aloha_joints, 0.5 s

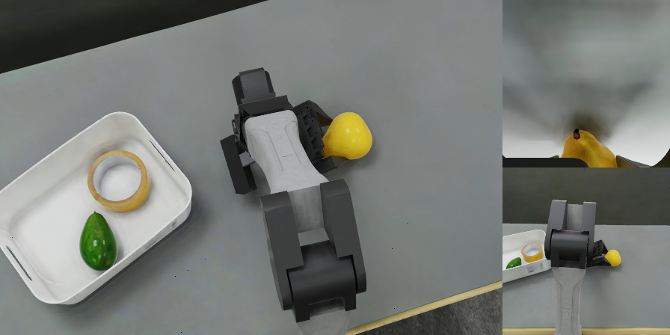R joints -26 121 81 -46 31 -95, 310 -288 34, -16 -50 -85, 93 -36 4, 64. Camera 83 68 1040, 26 -21 -94, -62 -78 0
[-0.447, 2.106, 1.422, -0.797, 0.548, -1.657, 0.86]

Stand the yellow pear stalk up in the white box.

[-0.445, 2.076, 1.455, -0.858, 0.555, -1.653, 0.71]
